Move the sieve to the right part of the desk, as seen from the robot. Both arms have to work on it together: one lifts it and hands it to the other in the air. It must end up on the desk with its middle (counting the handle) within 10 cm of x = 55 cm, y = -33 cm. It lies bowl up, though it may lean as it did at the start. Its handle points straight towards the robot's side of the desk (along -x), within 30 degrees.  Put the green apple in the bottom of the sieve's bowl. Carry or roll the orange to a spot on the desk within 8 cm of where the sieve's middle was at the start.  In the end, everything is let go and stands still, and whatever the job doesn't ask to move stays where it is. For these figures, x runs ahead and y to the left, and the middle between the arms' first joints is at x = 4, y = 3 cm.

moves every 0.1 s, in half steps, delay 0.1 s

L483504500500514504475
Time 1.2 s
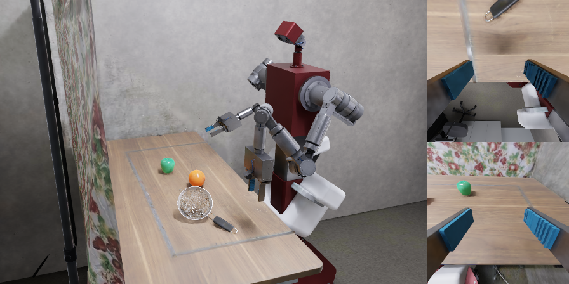C520 R493681781413538469466496594074e621644823 L542679591498600502464497593075e586650589

L468510499503526510475
L451516499504540512491
L441518499504550517500e514480467
L434518499504554518500e512480468
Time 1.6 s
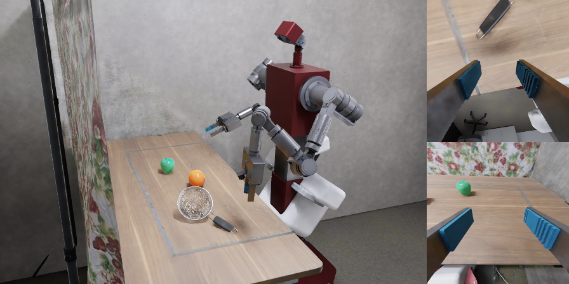C520 R493681781413538470466496594074e621644823 L533681592491599505489494599052e586648586

L432520498504554517500
L432520500506554517500
L434518499506554519500
L437518498504552518500
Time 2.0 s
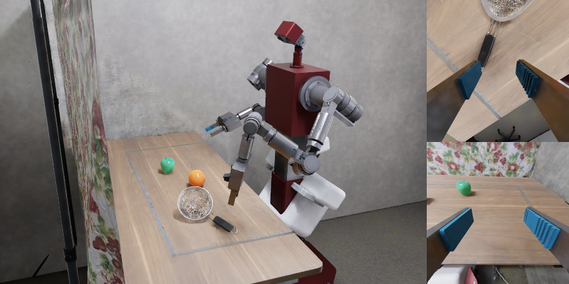C520 R493681781413538469466496594074e621644823 L520685592482598514527492596051e587644582

L438518500504550517500
L452512501504536512500
L465508502504526508500
L485506501503514503500
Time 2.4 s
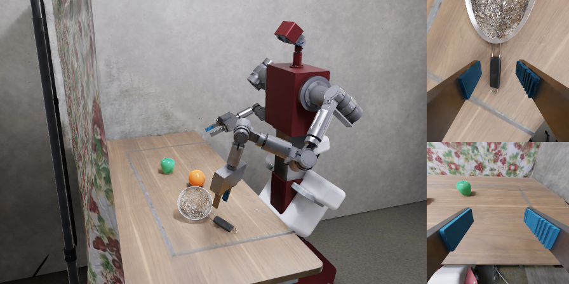C520 R493681781413538469466496594074e621644823 L507688591477595523560495580051e583639581

hold
hold
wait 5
L503532499495500496500
L505562498491500490500
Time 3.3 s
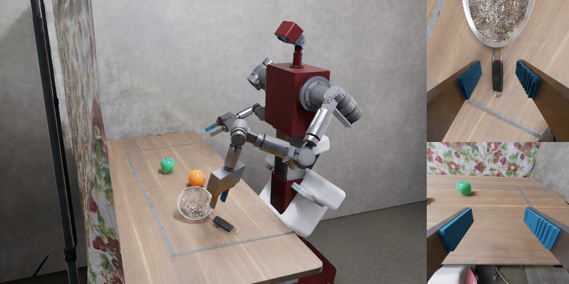C520 R493681781413538469466496594074e621644823 L505690591478594525565495576051e582638581

L504578500492500488500
L499580502491500490500
L497564507495500496500
L495544509
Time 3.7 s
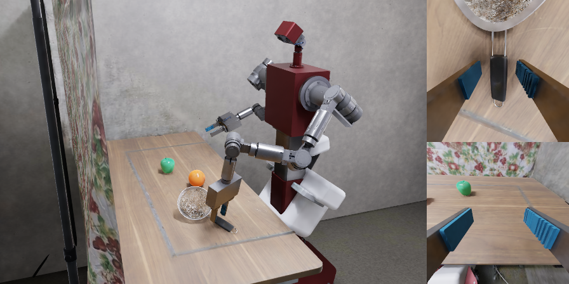C520 R493681781413538469466496594074e621644823 L506703591484597519564495577051e580640585

L499522504500500500493
L499506502500500500493
L500502500500500500485
L500500500500500500485
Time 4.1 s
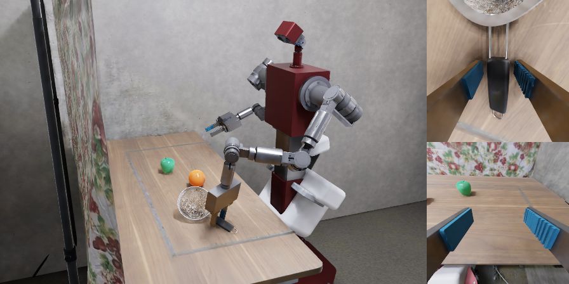C520 R493681781413538469466496594074e621644823 L505709592484597519564495577045e580642586

L500500500500500500485
L500500500500500500485
L500500500500500500485
L500500500500500500493
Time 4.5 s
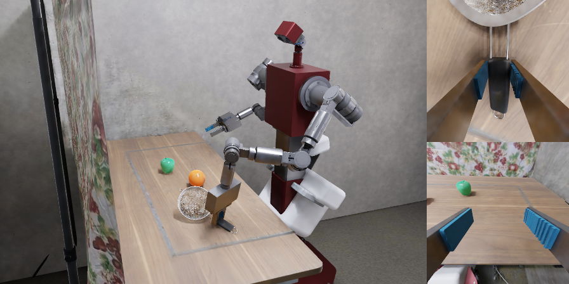C520 R493681781413538469466496594074e621644823 L505709592484597519564495577029e580642586

L500500500500500500493
L500500500500500500493
hold
hold
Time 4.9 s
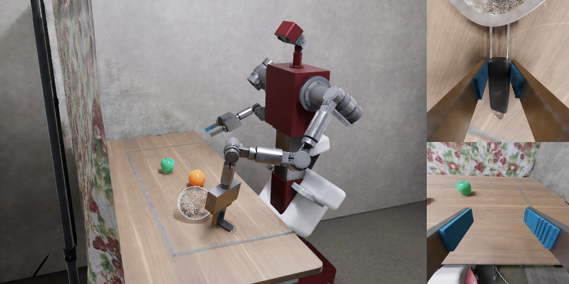C520 R493681781413538469466496594074e620645823 L505709592484597519564495577029e580642586

hold
R492496471503494497500 L500470506501490496490
R482492444506490496500 L498440512502478494490
R469486412508482495500 L494408521502466494490
R464486391512478492500e338598546 L496390528503456493490
R460480383514476492500e301600520 L493400548503450491490
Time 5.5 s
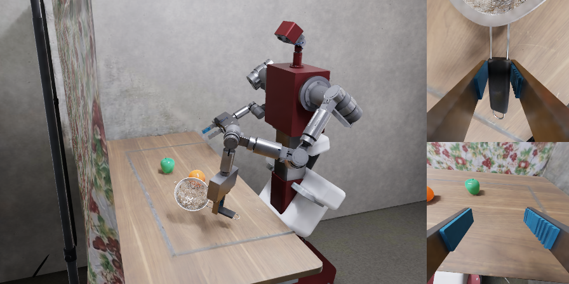C520 R489680767418544463457494590074e605655826 L505695596485597518546491588029e577639588

R458478384515476493500 L491420565504444489490
R465476376514476490500 L490448578504444489490
R472474374514474490500e306536408 L489466586504444489490
R487472374514470490473e315504407 L491480593504444489490
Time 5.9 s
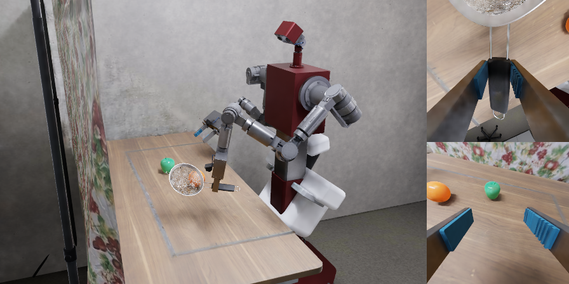C520 R482677745427553457443489582074e570672820 L503680607486598515509486599029e570636594

R497470377517470489473 L488486594504444489490
R519468375518468487490 L490490596504444489490
R535464378518466487500e383446386 L490490596504444489490
R552464385518466485500e395432397 L490490596504444489490
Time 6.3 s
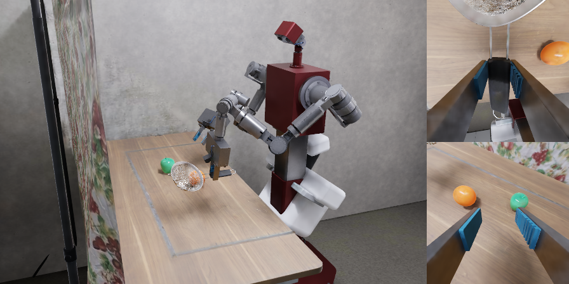C520 R483671715446567449423487563049e535668794 L501677630489599512459484590029e562636612

R561464395520466486500 L490490596504444489490
R567464399518466487500 L490490596504444489490e480472552
R567466406518466487500 L490488596504444489490e481466544
R553474428514474490500e458428440 L489488592503448491490
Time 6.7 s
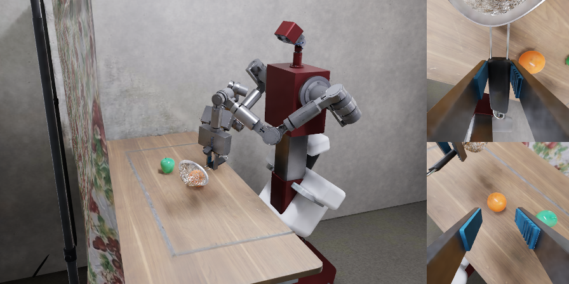C520 R496664693468579448409489540048e520654773 L499675650493599511423487562029e558631627

R539480448509482493500e459436468 L489488592505450491490
R515490476505492498500 L493492570503460493490
R503496493 L495494547502472494490
Re483488511 L498496523501488498490
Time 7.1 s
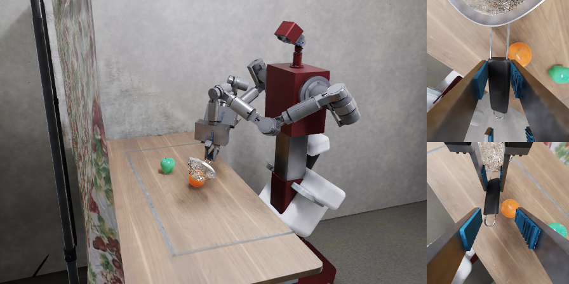C520 R502661684476583450405490529048e514644765 L497674666495599512406491532029e554623632

Re483488511 L499498504
hold
hold
hold
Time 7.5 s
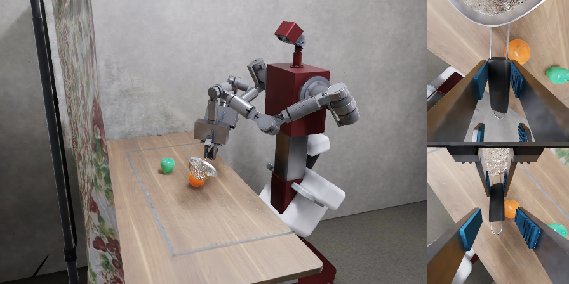C520 R502661684476583450405490529048e513643765 L497673668495599512405492529029e553621632

hold
hold
hold
hold
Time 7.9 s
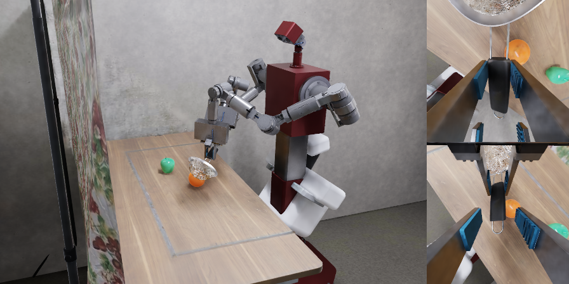C520 R503661684477584450405491529048e513643766 L497673668495599512405492529029e553621632

hold
R496522488498502499500
R489546477
R488548476e492500516
R491538479e484490515
R493520491500502500493
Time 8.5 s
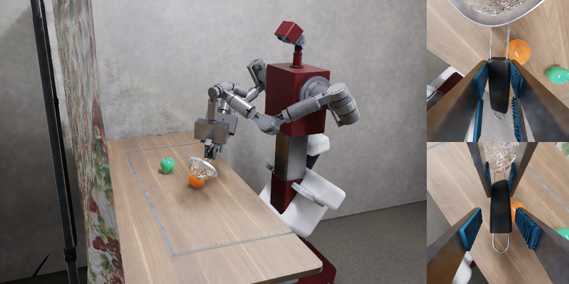C520 R501668680477583449405491529048e513644768 L497673668495599512405491529029e553621632

R497506497501502498493
R500500500500500500485
R500500500500500500485
R500500500500500500485
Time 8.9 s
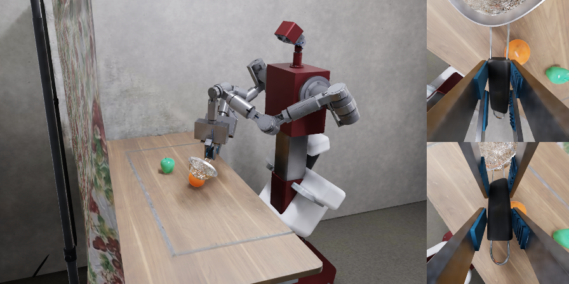C520 R500670678477583450405492530032e512644768 L497673668495599512405492529029e553621632

R500500500500500500485
R500500500500500500485
R500500500500500500493
R500500500500500500493
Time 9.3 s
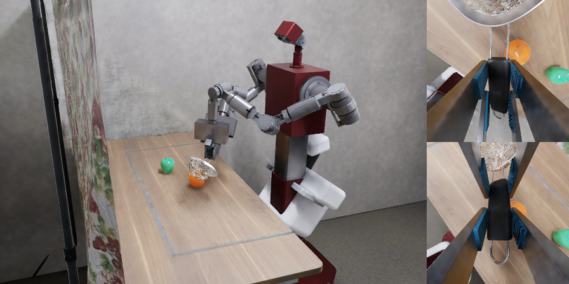C520 R500670678477583450405492530030e512644768 L497673668495599512405492529029e553621632

R500500500500500500493
hold
hold
hold
L500500500500498500514
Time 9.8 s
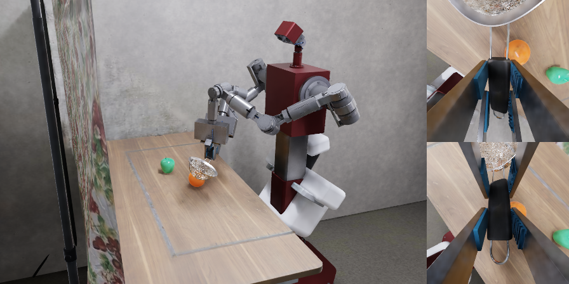C520 R500670678477583450405492530030e512644768 L497673668495599512405492529029e553621632

L500498500500500500513
L500500500500500500506
hold
hold
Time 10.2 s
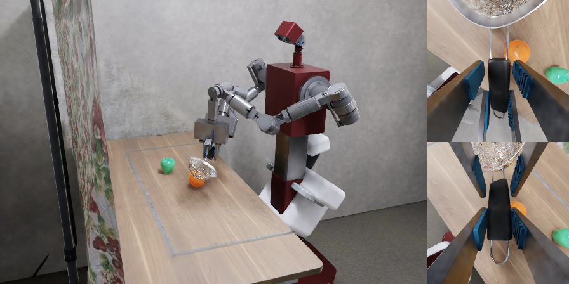C520 R500670678477583450405491530030e512644768 L497673668495599512405491529042e553621632

hold
L501470496500500500532
L503440493500500500532
L503434493500500500510
L503440493e492450482
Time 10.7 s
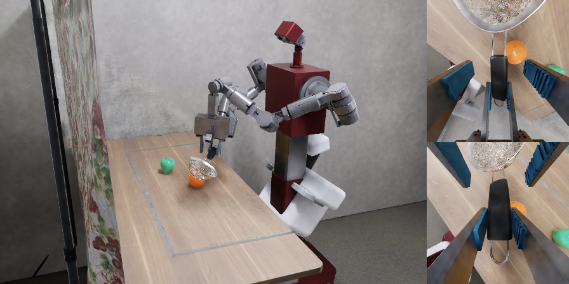C520 R500670678477583450405491530030e512644768 L497666667495599512405492529073e552616631

L501466496e496468483
L499490497
hold
hold
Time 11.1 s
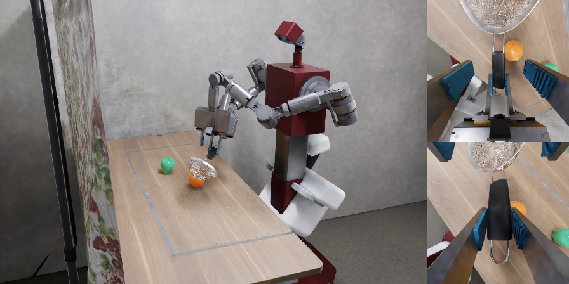C520 R500670678477583450405491530030e512644768 L498659667495599512405492530073e551611629

hold
R490504526499508502490 L500500500496512505500
R480506552497518503490 L497498501492522510500
R466514586493528506490 L497496501487534517500
R459516604493534508490 L497494501482544519500
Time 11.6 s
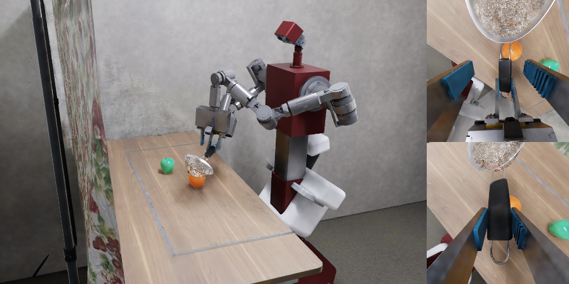C520 R497671686470582450408491539030e512647774 L497659667491599509410488541073e551612629

R455520615493538508490 L497496501482548521500e502506484
R455518615493538508490 L495496502482548521500e503510482
R456520618493538508490 L495504502482548521500
R456518618491538507490e551546581 L494508504481548523500
